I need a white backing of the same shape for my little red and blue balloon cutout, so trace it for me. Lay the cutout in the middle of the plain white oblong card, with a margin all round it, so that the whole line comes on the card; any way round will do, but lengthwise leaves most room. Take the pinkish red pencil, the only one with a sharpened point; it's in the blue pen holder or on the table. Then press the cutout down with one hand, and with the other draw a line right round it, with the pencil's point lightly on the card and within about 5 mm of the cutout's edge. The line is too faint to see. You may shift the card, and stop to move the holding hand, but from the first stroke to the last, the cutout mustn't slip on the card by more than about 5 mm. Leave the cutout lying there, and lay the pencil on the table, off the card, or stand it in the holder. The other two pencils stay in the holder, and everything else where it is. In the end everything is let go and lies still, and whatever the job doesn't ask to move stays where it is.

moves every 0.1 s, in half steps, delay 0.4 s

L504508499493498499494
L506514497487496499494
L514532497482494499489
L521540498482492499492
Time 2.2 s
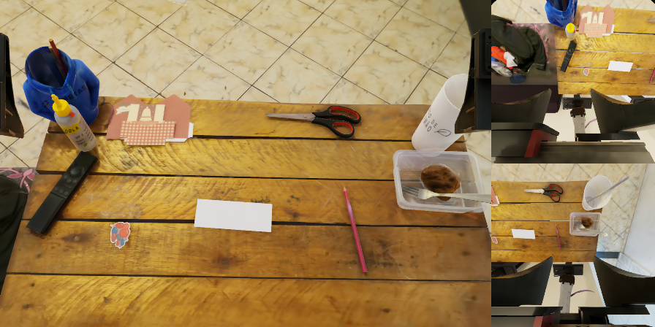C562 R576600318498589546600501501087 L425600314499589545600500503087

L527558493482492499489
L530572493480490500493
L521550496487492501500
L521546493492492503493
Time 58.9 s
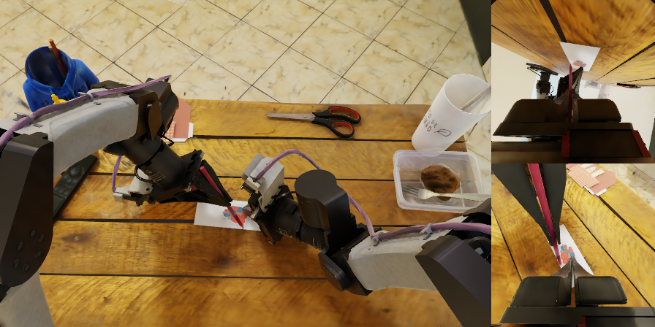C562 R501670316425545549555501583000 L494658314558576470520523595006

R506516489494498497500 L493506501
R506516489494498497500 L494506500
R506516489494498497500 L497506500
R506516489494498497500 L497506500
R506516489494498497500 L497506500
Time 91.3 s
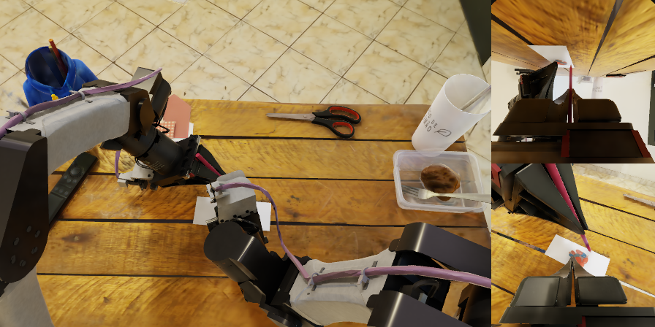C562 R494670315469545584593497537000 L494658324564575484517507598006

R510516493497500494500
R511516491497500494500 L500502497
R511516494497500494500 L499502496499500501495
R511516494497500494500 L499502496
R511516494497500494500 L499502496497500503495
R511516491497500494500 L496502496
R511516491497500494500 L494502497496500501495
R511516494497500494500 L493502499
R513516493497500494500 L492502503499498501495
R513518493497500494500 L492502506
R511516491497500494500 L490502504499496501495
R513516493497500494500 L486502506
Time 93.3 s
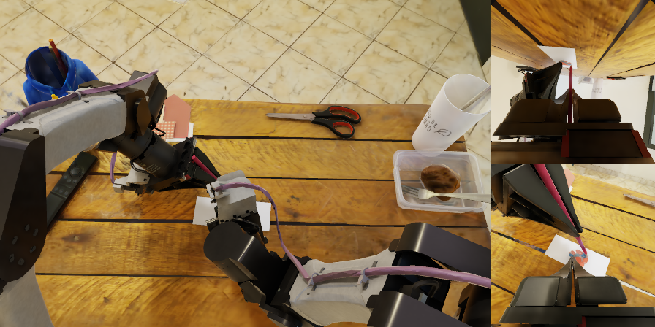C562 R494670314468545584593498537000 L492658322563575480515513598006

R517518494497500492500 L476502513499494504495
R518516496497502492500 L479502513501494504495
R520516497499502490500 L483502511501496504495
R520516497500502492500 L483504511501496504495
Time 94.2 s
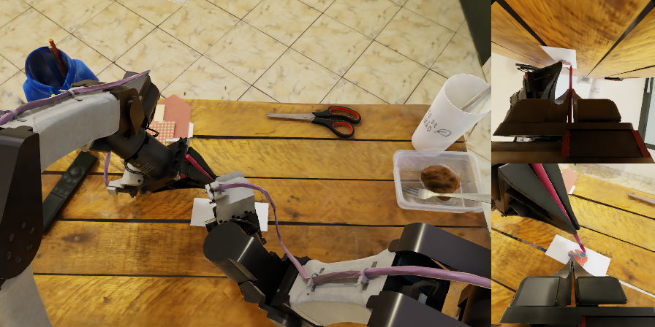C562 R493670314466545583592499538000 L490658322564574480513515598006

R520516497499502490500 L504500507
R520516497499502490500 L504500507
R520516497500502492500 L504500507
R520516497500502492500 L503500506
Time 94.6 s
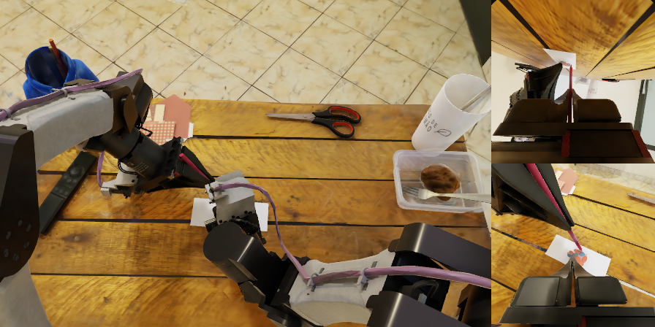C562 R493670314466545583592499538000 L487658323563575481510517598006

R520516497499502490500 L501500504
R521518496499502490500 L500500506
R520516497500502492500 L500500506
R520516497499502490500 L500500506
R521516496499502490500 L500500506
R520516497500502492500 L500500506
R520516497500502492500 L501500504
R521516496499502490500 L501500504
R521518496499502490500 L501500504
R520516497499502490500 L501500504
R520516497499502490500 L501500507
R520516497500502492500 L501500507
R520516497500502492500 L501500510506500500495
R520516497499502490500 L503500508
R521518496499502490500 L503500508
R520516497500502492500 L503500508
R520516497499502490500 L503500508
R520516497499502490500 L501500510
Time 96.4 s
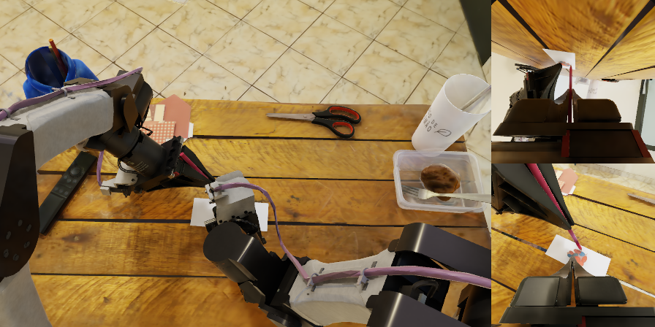C562 R493670314466545583592499538000 L487658323563575481510516598006

R520516497500502492500 L503500508
R520516497500502492500 L503500508
R520516497499502490500 L503500508
R521518496499502490500 L503500508
R520516497499502490500 L503500508
R520516497499502490500 L503500508
R520516497500502492500 L503500508
R520516497499502490500 L503500508
R521516496499502490500 L503500508
R520516497500502492500 L503500508
R520516497500502492500 L503500508
R520516497499502490500 L500500508
R521518496499502490500 L500500508
R520516497500502492500 L497500509
R520516497499502490500 L497500509503498500495
R520516497499502490500 L497500509
R520516497499502490500 L496500507
R521516496500502492500 L496500507
R523516497500502492500 L496500507
R525516497499502490500 L496500507
R527518496499502490500 L496500507
R527516496499502490500 L496500507
R530516496499502490500 L496500507
R530516496499502490500 L496500507
R527516496499502490500 L497500506
R527514496500502492500 L496500507
R527516496500502492500 L496500507
R527516496499502490500 L496500507
R527516496499502490500 L497500506
R527516496499502490500 L496500507
R527516496499502490500 L496500507
R527516496499502490500 L496500507
R527516496499502490500 L496500507
R527516496499502490500 L497500506
R527516496499502490500 L496500507
R527516496499502490500 L496500507
R527516496499502490500 L496500507
R527516496499502490500 L496500507
R527516496499502490500 L493500507500498500495
R527516496499502490500 L493500507
R528516497499502490500 L493500507
R530516496499502490500 L493500507
R530516496499502490500 L493500507
R531516497499502490500 L493500507
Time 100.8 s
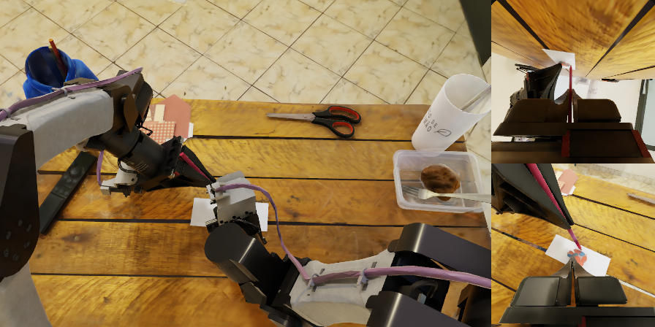C562 R493670314466544583592499538000 L487658323563576481510516598006

R531514497499502490500 L494500506
R531514497499502490500 L493500504
R530512498499502490500 L496500504
R530514498499502490500 L496500504
R528514497499502490500 L497500503
R530514498499502490500 L497500503
R528514497499502490500 L497500503
R528514497499502490500 L497500503
R530514498499502490500
R531514497499502490500
R528514497499502490500
R528514497499502490500
R528514497499502490500
R530514498499502490500
R530514498499502490500
R528514497499502490500 L496500501
R530514498499502490500 L496500501499496499495
R530514498499502490500 L494500500
R528514497499502490500 L494500500
R528514497499502490500 L492500500497496500495
R530514498499502490500 L489500500496494501495
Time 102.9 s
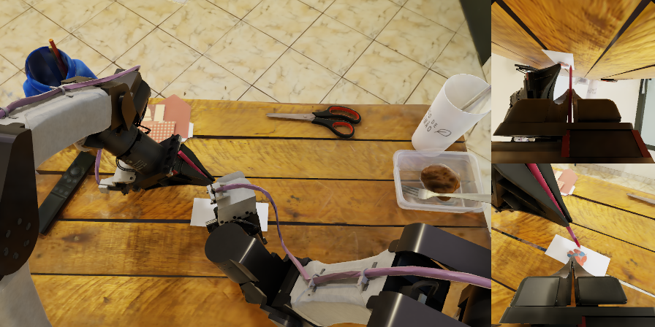C562 R493670314466544583592499538000 L486658324563576482510516598006

R530514498499502490500 L487502499496494501495
R528514497499502490500 L489502497494496500495
R530514498499502490500 L489502494493496501495
R531514497499502490500 L487502496494494500495
R530514496499502490500 L490502493493496501495
R528514497499502490500 L489502492493496501495
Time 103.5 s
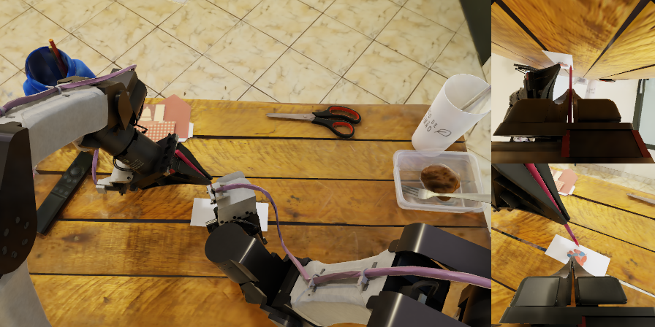C562 R493670314466544583592499538000 L485658325563576483508516598006

R528512497500502492500 L489502489490496501495
R528514497499502490500 L490502487490496501495
R527512498499502490500 L493502484490496501495
R528514497499502490500 L494502483490498501495
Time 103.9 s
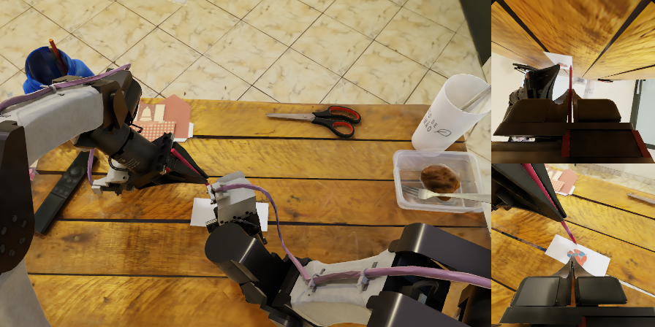C562 R493670314466544583592499538000 L483658325563576483506517598006

R531516497499502490500 L493502482489498503495
R531516497499502490500 L493502482487498501495
R528514497499502490500 L496502482490498501495
R527512498499502490500 L497502480490498501495
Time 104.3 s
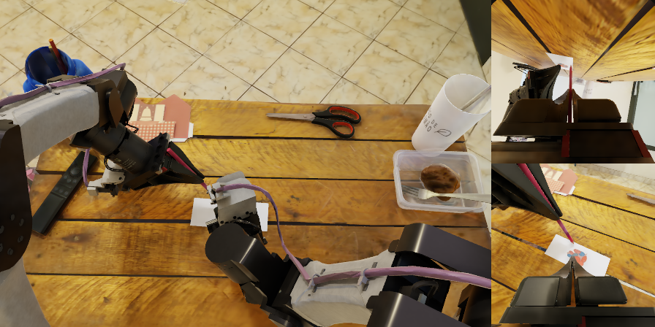C562 R493670314466544583592499538000 L482658325563576482504519598006

R528514497499502490500 L497502480489498500495
R530514498499502490500 L496502479487498501495
R531516497499502490500 L500502480490498501495
R528514497499502490500 L503502483492500500495
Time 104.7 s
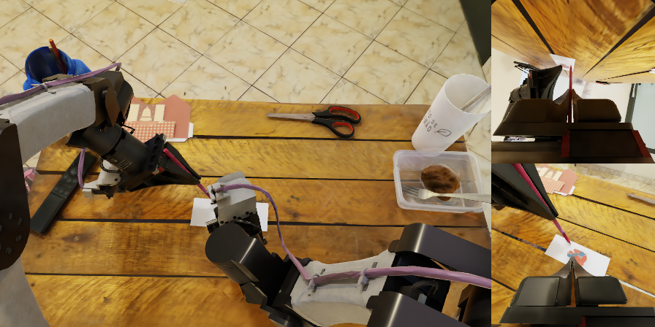C562 R493670314466544583592499538000 L480658324562576481503522598006

R528514497499502490500 L504502482492500500495
R528514497499502490500 L504502482492500500495
R528514497499502490500 L504502484493500499495
R528514497499502490500 L504502484493500499495
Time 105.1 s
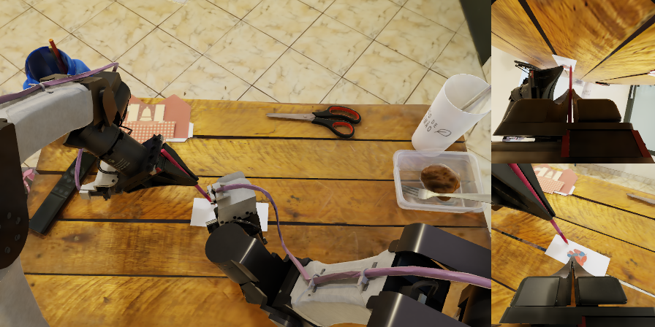C562 R493670314466544583592499538000 L479658324562576480502524597006

R528514497499502490500 L504502484493500499495
R528514497499502490500 L504502484494500500495
R530514498499502490500 L506502486494500500495
R530516496499502490500 L504502487
R528514497499502490500 L503502486
R528514497499502490500 L501502487
R528514497499502490500 L503502489
R530514498499502490500 L503502489
R528514497499502490500 L503502489
R528514497499502490500 L503502489
R528514497499502490500 L503502489
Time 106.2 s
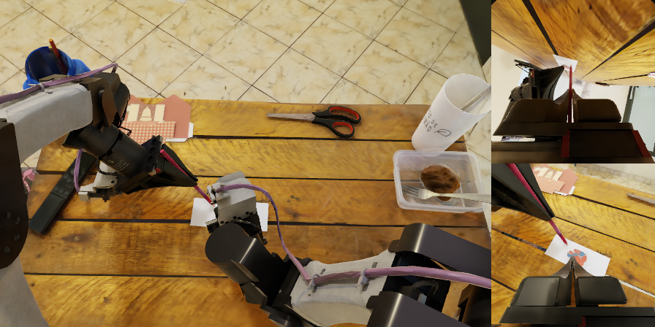C562 R493670314466544583592499538000 L479658323562576479501525597006

R531516497499502490500 L503502489
R531516497499502490500 L503500489
R528514497499502490500 L503502489
R527512498497502492500 L503502489
R528514497497502492500 L506492489499502499495
R528514497499502490500 L508482486501502499495
R528516497499502490500 L510474487504502499495
R528516497499502490500 L511464489508504497495
R530516496499502490500 L524464498514506494495
R528516497499502490500 L538462507521508490495
R528514497499502490500 L550466512525512486495
R528514497499502490500 L557468514525512483495
R528514497499502490500 L552468512520510483495
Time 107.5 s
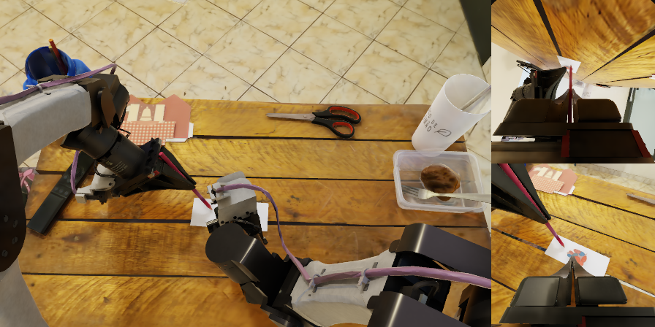C562 R493670314466544583592499538000 L478658322559578478501526597006

R528516497499502490500 L548470508517510483495
R528516497499502490500 L545472508514508483495
R528516497499502490500 L548474508515510482495
R528516497499502490500 L547474507514510483495
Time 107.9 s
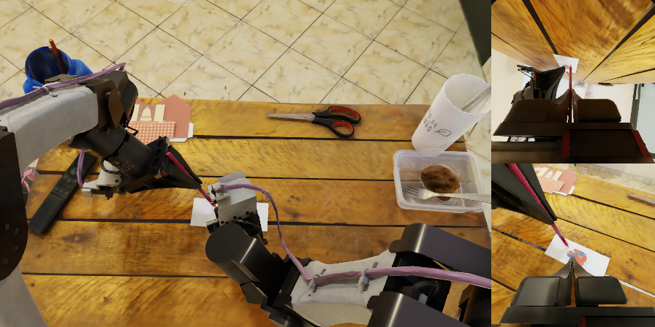C562 R493670314466544583592499538000 L482658323558579482506518598006

R528516497499502490500 L540476505510508484495
R528516497499502490500 L535480504508506486495
R528516497499502490500 L527482504506504486495
R528516497499502490500 L521484504501502487495
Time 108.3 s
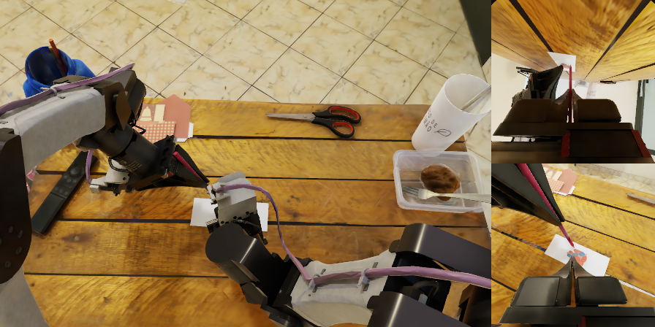C562 R493670314466544583592499538000 L485658323559579483509514599006

R528516497499502490500 L521484504501502487495
R528516497499502490500 L521484504503502486495
R528516497499502490500 L523484506503502486495
R528516497499502490500 L521484504503502486495
R528516497497502492500 L521484504503502486495
R528516497499502490500 L521484504503502486495
R528516497499502490500 L521484504501502487495
R528516497499502490500 L520484503501502487495
R528516497499502490500 L517484503501502490495
R528516497497502492500 L514484503503502491495
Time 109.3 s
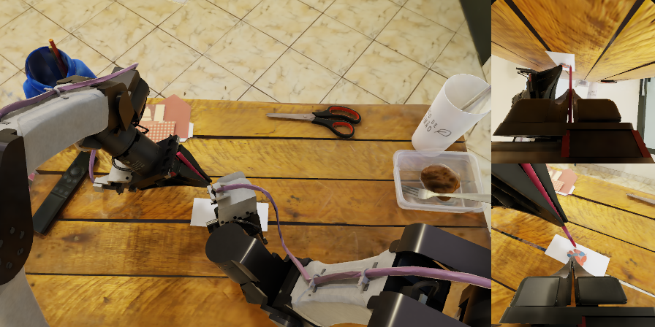C562 R493670314466544583592499538000 L485658323559579483510514599006

R528516497497502492500 L510484501501500493495
R528516497499502490500 L506486503
R528516497499502490500 L504486504
R528516497499502490500 L504486504
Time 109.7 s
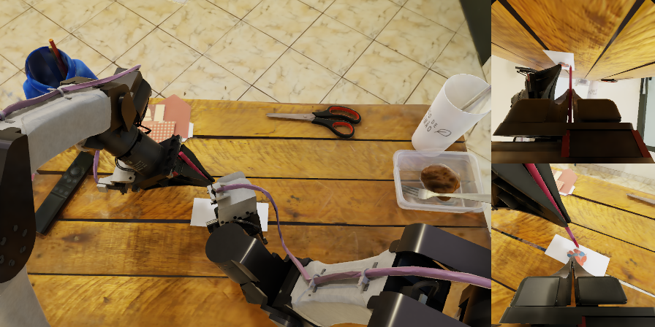C562 R493670314466544583592499538000 L487658323561578483511513599006

R528516497497502492500 L504486504
R528516497497502492500 L504488504
R528516497499502490500 L504488504
R528516497499502490500 L501490504
R528516497497502492500 L501490504
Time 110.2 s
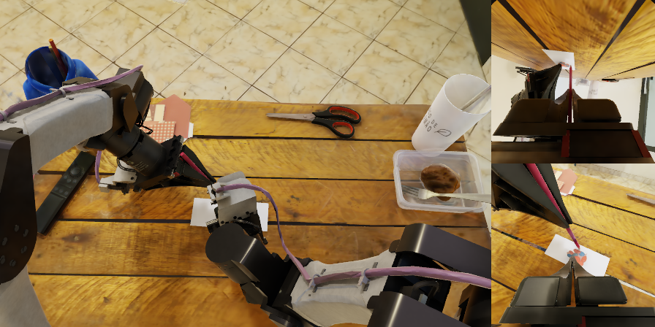C562 R493670314466544583592499538000 L487658323561577483511513598006

R528514497497502492500 L500492503
R528514497499502490500 L500494503
R528514497497502492500 L499496501
R528516497497502492500 L499496501
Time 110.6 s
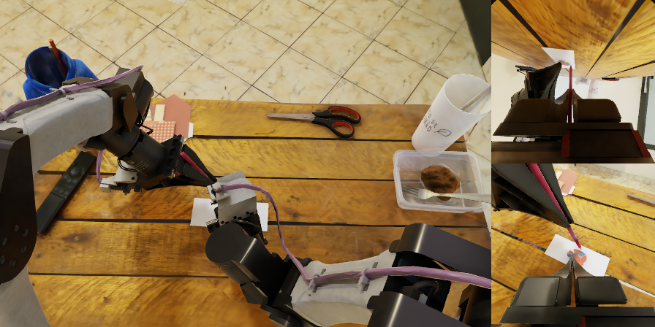C562 R493670314466544583592499538000 L488657323562576483511513598006

R528516497499502490500 L499496501
R528516497499502490500 L499496501
R528516497499502490500 L499496501
R530516496499502490500 L499496501
R528516497499502490500 L499496501
R528516497497502492500 L499496501
R528514497497502492500 L499496501
R528516497497502492500 L499496501
R528514497497502492500
R528516497499502490500
R528516497499502490500
R528516497497502492500
R528516497497502492500 L499506501
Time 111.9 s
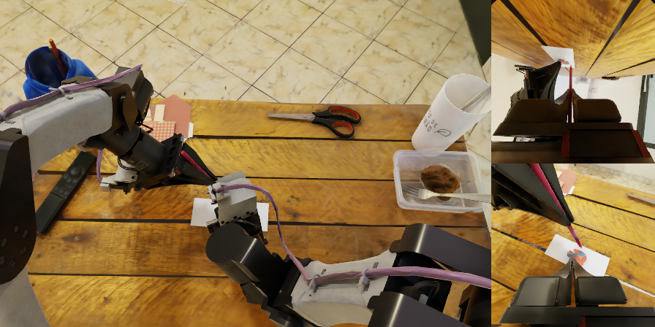C562 R493670314466544583592499538000 L488657324563576483511513599006

R528516497499502490500 L497512500497500500495
R528516497499502490500 L496516501496500501495
R528516497497502492500 L494520500494500503495
R528516497497502492500 L493520501493498501495
R528516497499502490500 L492522500493498501495
R528516497499502490500 L490522499493498501495
R528516497499502490500 L489522497492498503495
R528516497497502492500 L487522496492498503495
R528516497497502492500 L487522496489496503495
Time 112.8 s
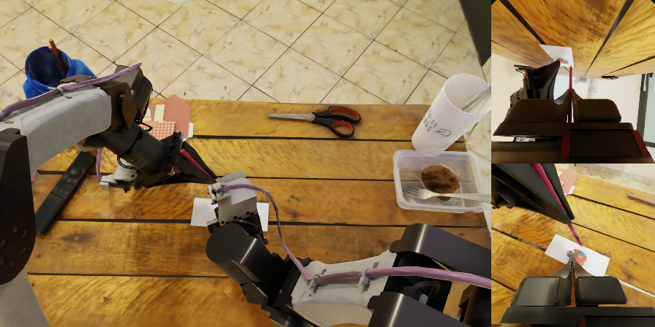C562 R493670314466544583592499538000 L487656324563576484510512599006

R528516497497502492500 L486522494489496503495
R528514497497502492500 L487522493489496503495
R528516497499502490500 L486522492489496503495
R528516497499502490500 L486522489487498504495
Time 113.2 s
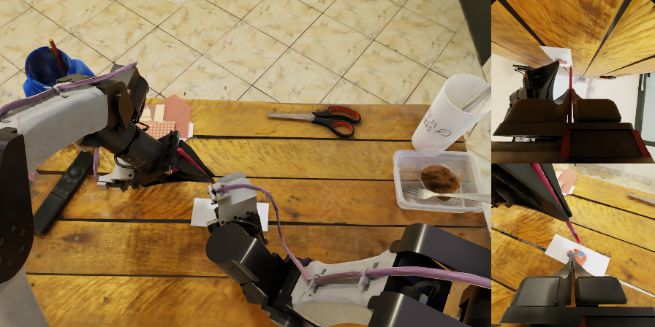C562 R493670314466544583592499538000 L486656325563576485509512599006

R528516497499502490500 L486522486484498504495
R528516497497502492500 L487522487484498504495
R528516497497502492500 L486522489487498504495
R528516497497502492500 L486522489487498504495
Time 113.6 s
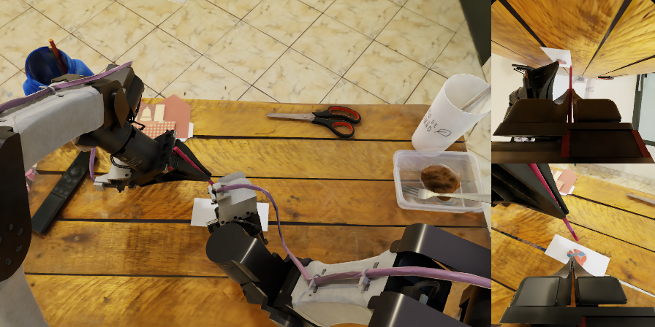C562 R493670314466544583592499538000 L485656325563576485507514599006

R528516497497502492500 L487524487487498504495
R528516497499502490500 L487524487486498506495
R528514497497502492500 L487524485486498506495
R528516497497502492500 L486524486486498506495
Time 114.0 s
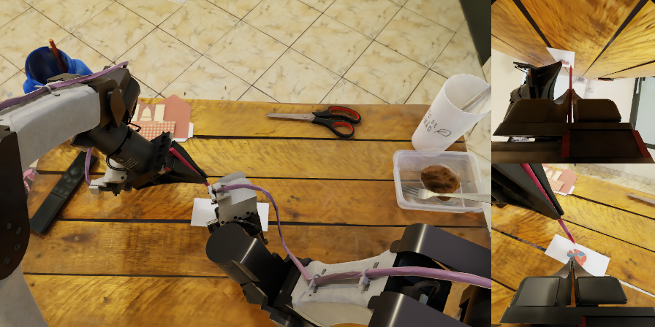C562 R493670314466544583592499538000 L483656324563576483505518598006

R528516497497502492500 L487524487489498506495
R528516497497502492500 L489524489489500506495
R528516497497502492500 L491524489489500506495
R528516497497502492500 L493524490490500504495
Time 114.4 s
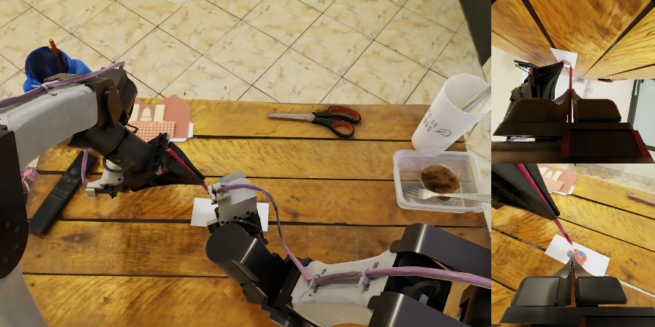C562 R493670314466544583592499538000 L482656323563576482504520598006

R528516497497502492500 L493524493492500506495
R528516497497502492500 L493524493492500506495
R527514498497502492500 L494524492492500506495
R528514497497502492500 L496520493493500504495
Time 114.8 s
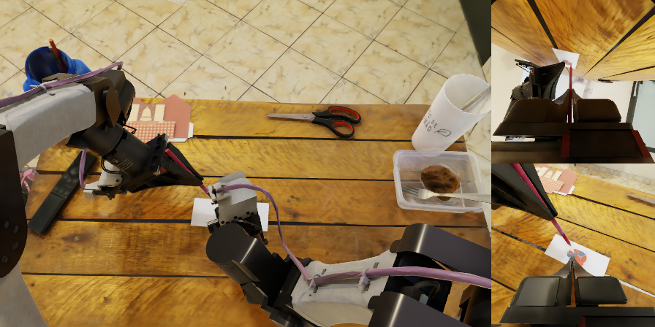C562 R493670314466544583592499538000 L482656323563576481504522598006

R528516497497502492500 L497514494
R528516497499502490500 L499508496
R528516497499502490500 L499506496
R528516497499502490500 L499504496
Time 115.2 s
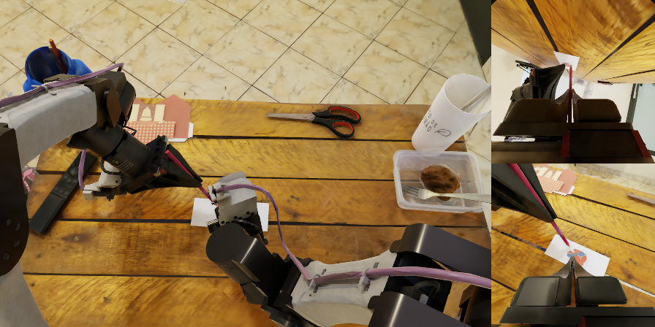C562 R493670314466544583592499538000 L481658322561576479504523597006

R528516497499502490500 L499506496
R528516497499502490500 L499506496
R528516497499502490500 L499504496
R528516497499502490500 L499504496
R528516497497502492500 L500504497
R528516497497502492500 L500504497
R528516497499502490500 L500504497
R528516497499502490500 L500504497
R528516497499502490500 L499504496
R528516497497502492500 L499504496
R528516497497502492500 L497504494497500500495
R528516497499502490500 L497502494
R528516497497502492500 L496502493496500501495
R528516497499502490500 L494502494
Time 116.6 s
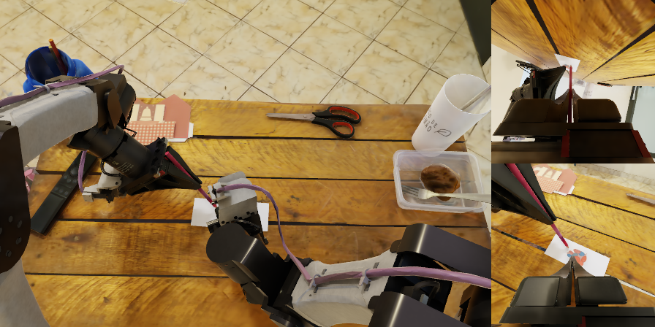C562 R494670314466544583592499538000 L481658322561576478503525597006

R527516496499502490500 L493502496497500503495
R527516496497502492500 L493502496
R528516497497502492500 L493502496499500504495
R528516497497502492500 L493502493496502504495
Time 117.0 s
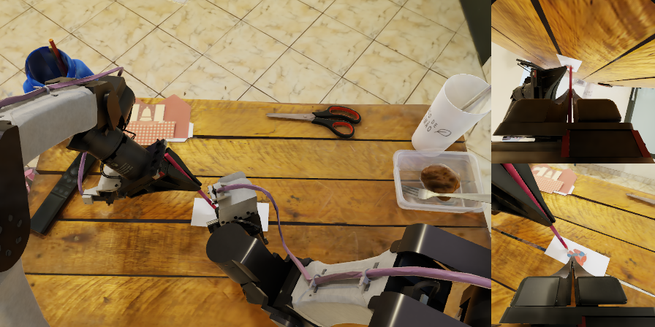C562 R494670314466544583592499538000 L481659321562575477503527596006

R528516497499502490500 L493502493496502504495
R528516497499502490500 L496500496
R528516497497502492500 L496500499501504504495
R528516497497502492500 L496500496500504506495
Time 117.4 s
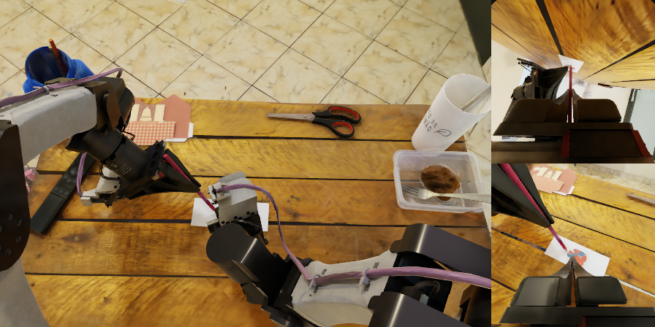C562 R494670314466544583592499538000 L480659320562575475502530595006

R528516497497502492500 L496500499501504504495
R527516496499502490500 L497500503504502504495
R527516496499502490500 L496500504504502504495
R528516497497502492500 L496500504504502504495
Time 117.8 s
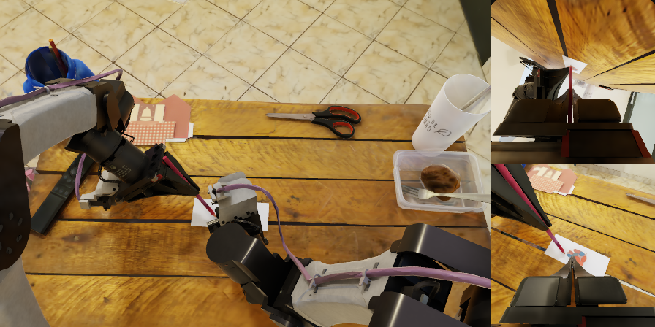C562 R494670314466544583592499538000 L480659319561574473502533594006

R528516497497502492500 L496500504504502504495
R528516497499502490500 L496500504504502504495
R528516497497502492500 L496500504504502504495
R528516497497502492500 L496500504504502504495
R528516497499502490500 L496500504
R527516496499502490500 L496500504
R528516497497502492500 L496500504
R528516497497502492500 L496500504
R528516497499502490500 L499500504
R527516496499502490500
R528516497497502492500
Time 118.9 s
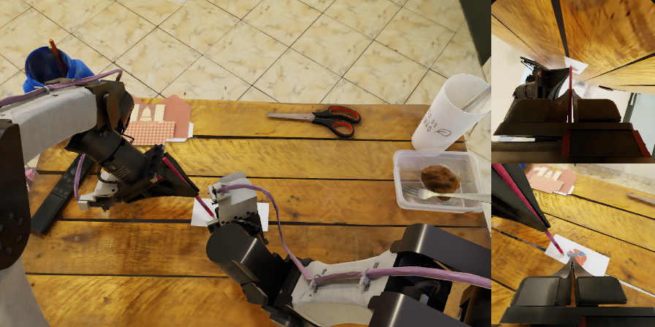C562 R494670314466544583592499538000 L480659319561574473502533594006

R528516497497502492500
R525516497499502490500 L499484504508500500495
R523516497497502492500 L499466507516500498495
R520516497499502490500 L499454507518500498495
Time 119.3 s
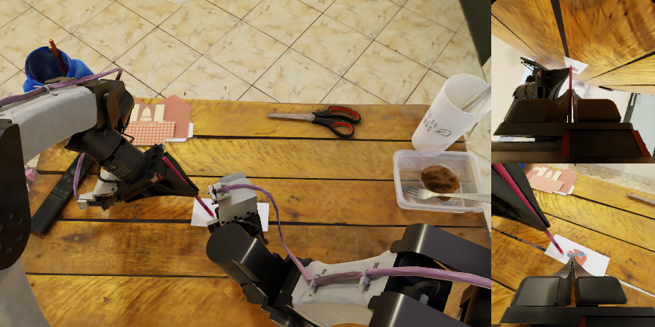C562 R494670314466544583592499538000 L480659319560575473502533594006

R520516497499502490500 L504444507518500493495
R514508500500502494500 L514450506513498487495
R509500503503502500500 L520454506508498480495
R499474507510502513500 L514448506514504489495
R490452513517502525500 L506438506523512500495
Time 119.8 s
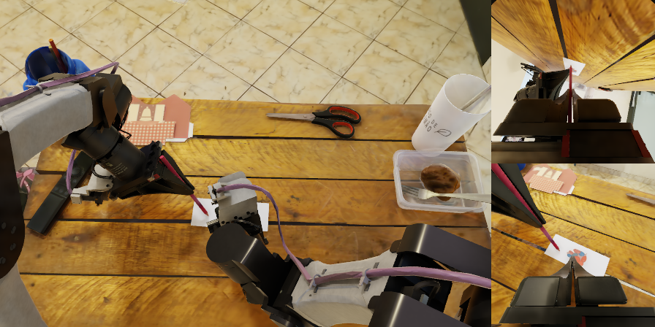C562 R494670314466544583592499538000 L477657319553582477502526597006

R487444513519502527500 L499430507531518508495
R483438517517504525500 L497432506533524513495
R485442516514504523500 L497442500533526515495
R486442514514504523500 L494452497531526517495
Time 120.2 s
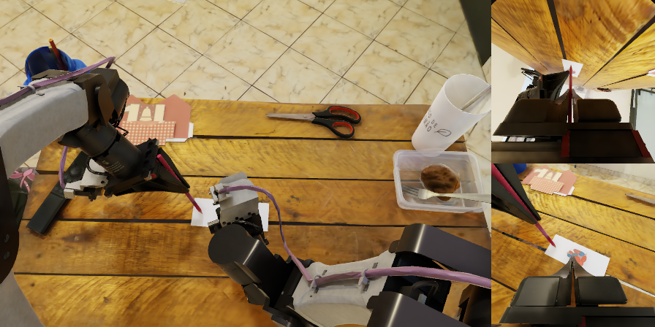C562 R494670314465541584592501538000 L475656320547586481502521598006

R490420510513504518500 L493456493530528518495
R493398504510504515500 L491458494530528518495
R493372499506502514500 L493464493530528518495
R486354497504504516500 L494468492530528518495
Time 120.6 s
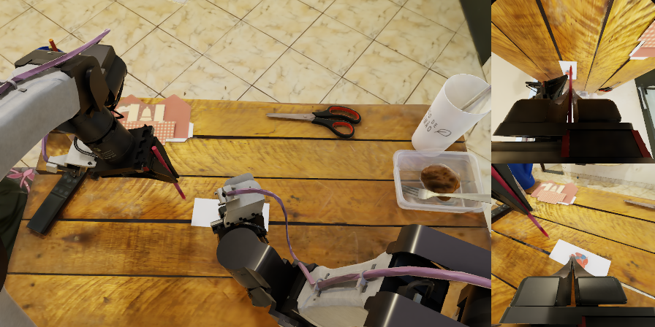C562 R492667315462535586592507538000 L470650322530595491512505599006

R476350493502504518514 L494476489528530520495
R470352487502504521506 L493488484524530521495
R474362480500502523510 L491500480523530522495
R477370478499504521505 L491504477521530524495
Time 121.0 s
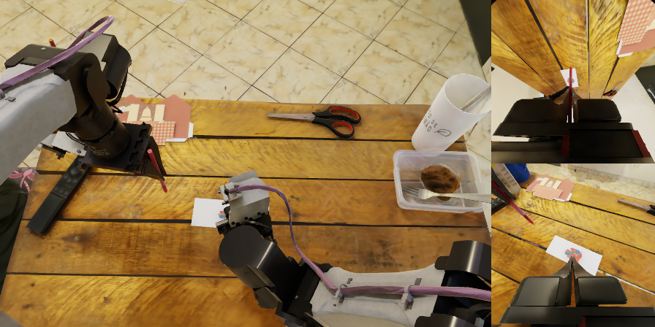C562 R498661311468546583593498538001 L465646323509599507526491596006

R477378478499504521517 L491506475521530524495
R474384478499504521511 L491506477523530525495
R474392480499504521517 L490512476521530527495
R474400483497504520511 L490516476519530527495
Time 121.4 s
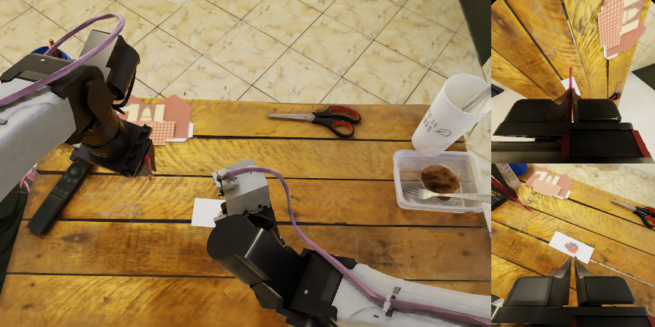C562 R500653306471555579592494538012 L461646323494598521539483590006

R473408490496504521517 L489520475519532527495
R469416495494504520512 L490524476520532528495
R465426499499502524507 L490526476519532530495
R460436503503502525500 L490530476517532531495
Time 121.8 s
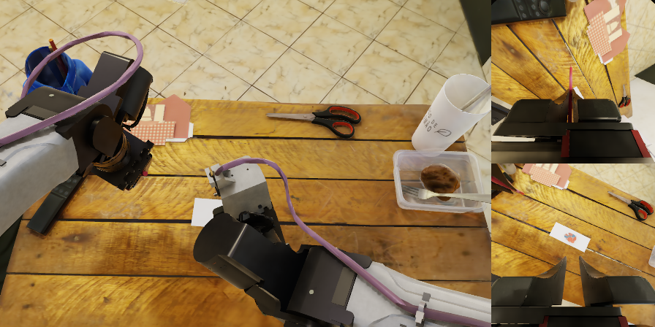C562 R502647301477564573592490538033 L458647323479590539553478582006

R468446504504500524500 L489534475516532532495
R468446504506500523500 L490536473514532534495
R469446506506500523500 L491538475513532535495
R469444506509500523500 L491542477513532535495
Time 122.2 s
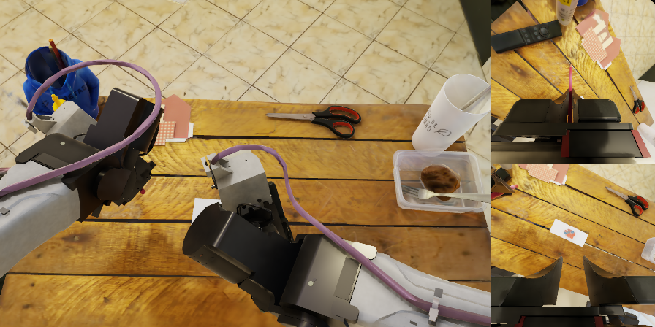C562 R502643299479567571593491536044 L454650323468576556567476570006

R476454504507500518500 L491544477513532538495
R484466502506500514500 L491548475512534540495
R492476500504500510500 L494550475510534541495
R496484501503500506500 L494552475509534545495
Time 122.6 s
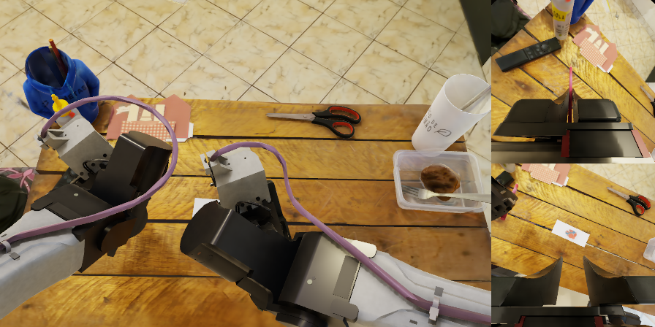C562 R500641300477566571593494536044 L452654323462559572578479559006

R499494501 L496556476502532544495
L496566473493530544495
L500560477489528537495
L508550480485526530495
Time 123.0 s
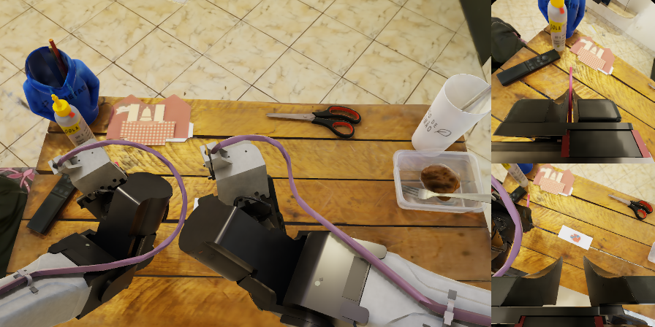C562 R498637300473564572593499536044 L450656323461535585586481547006

L513544484482524521495
L517540489485522510495
L520542491487520504495
L520544491487520501495
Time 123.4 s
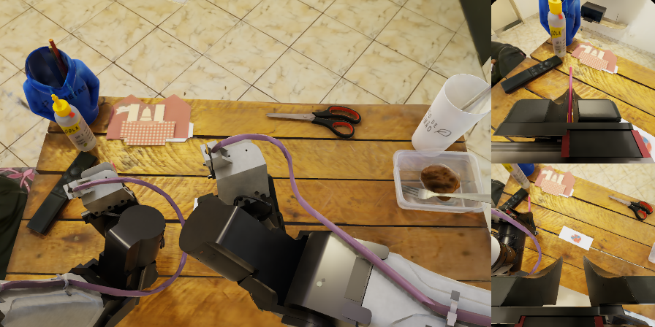C562 R498637300472563572593499536044 L447662320460524588590496543006

L520540491487520501495
L523532491487520501495
L523526491486520500495
L524524493487520499495
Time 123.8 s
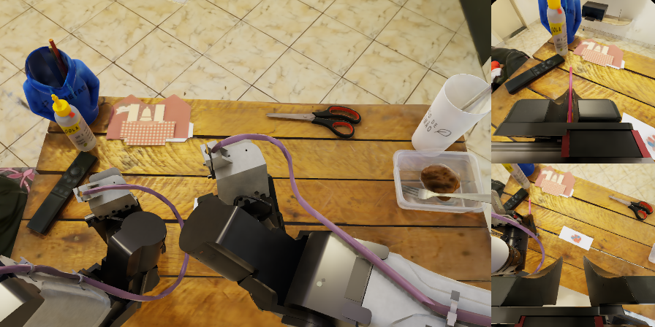C562 R498637300472563572593499536044 L447665320459524588591499542006

L524520496489520497495
L527516498493520496495
L527516498493520496495
L525514500493518496495
